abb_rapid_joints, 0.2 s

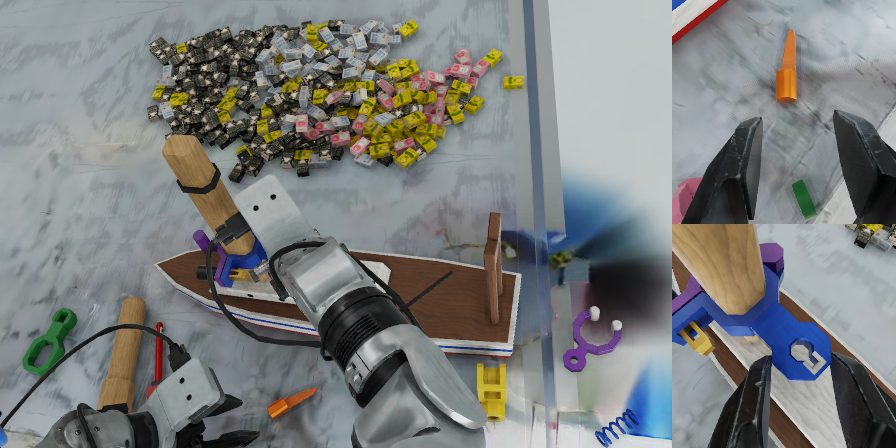R joints -49 -4 36 33 28 39 2, 366 42 103, 54 46 -70, 65 -76 0, 30. L joints 6 29 -21 -3 5 18 -34, 203 86 30, 42 -56 -71, -80 -60 0, 37. Camera 0 -198 717, 53 25 -81, 14 -97 -21
T_ROB_R: MoveAbsJ [-48.6,-3.9,36.4,33.4,27.6,38.5,1.8], vmax, fine, tool0;
T_ROB_R: g_MoveTo 30.0;
T_ROB_L: MoveAbsJ [5.6,29.3,-20.5,-2.9,4.9,18.3,-33.6], vmax, fine, tool0;
T_ROB_L: g_MoveTo 36.6;

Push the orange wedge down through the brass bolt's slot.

T_ROB_R: g_MoveTo 0.0;
T_ROB_L: MoveAbsJ [4.3,28.4,-20.9,-0.5,5.2,17.6,-33.4], vmax, fine, tool0;
T_ROB_L: g_MoveTo 37.4;
